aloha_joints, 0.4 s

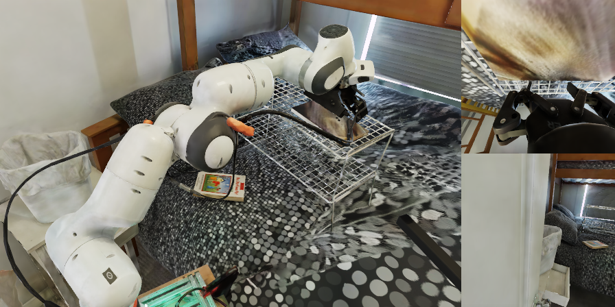R joints -71 42 -11 -57 7 126 5, 847 184 349, 45 7 -89, -8 100 4, 88. Camera 67 -483 923, 36 70 -61, 89 -46 0
[-1.242, 0.737, -0.192, -0.986, 0.128, 2.202, 0.089, 1.00]

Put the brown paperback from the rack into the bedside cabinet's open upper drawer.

[-1.239, 0.720, -0.192, -1.001, 0.124, 2.175, 0.084, 1.00]
